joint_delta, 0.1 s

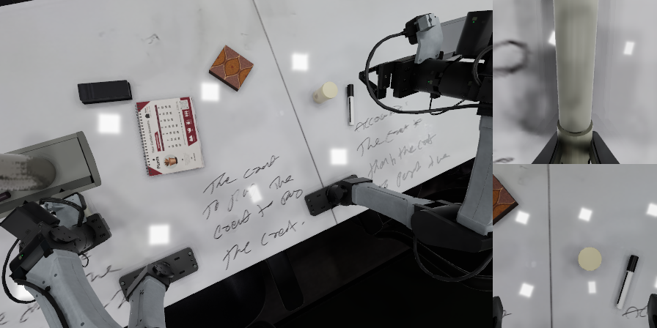R joints -13 77 99 -82 -7 -10, 285 -333 308, 50 1 -87, -2 -100 -2, 98. L joints 30 81 43 -53 0 22, 175 387 28, -3 -1 -100, 14 -99 1, 19. Camera 210 136 775, -2 -23 -97, -35 -91 22

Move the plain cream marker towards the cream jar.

R499506489503501542480 L381436542403498525481
